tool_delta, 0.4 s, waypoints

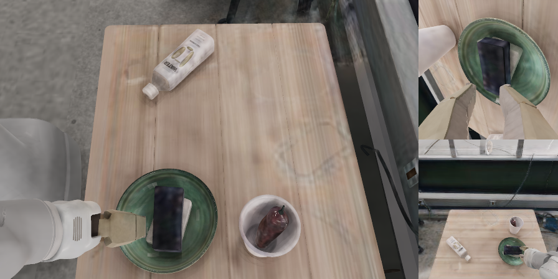R -126 592 140, 55 79 25, -83 55 11, 48. Camera 731, 0 89 45, 100 0 0

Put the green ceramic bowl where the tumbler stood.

R498588489496513465497
